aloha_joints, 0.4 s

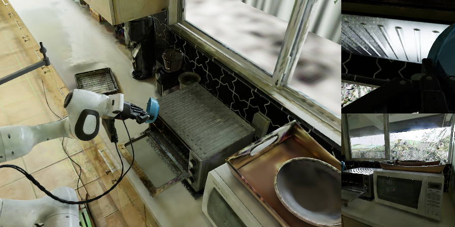R joints -14 -57 48 -154 6 159 29, 438 234 334, 84 -11 -54, 3 99 -16, 4. Camera 111 -570 1173, 34 64 -69, 89 -46 0
[-0.238, -1.002, 0.846, -2.682, 0.099, 2.773, 0.505, 0.04]

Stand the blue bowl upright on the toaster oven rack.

[-0.115, -1.076, 0.817, -2.799, 0.304, 2.701, 0.750, 0.00]
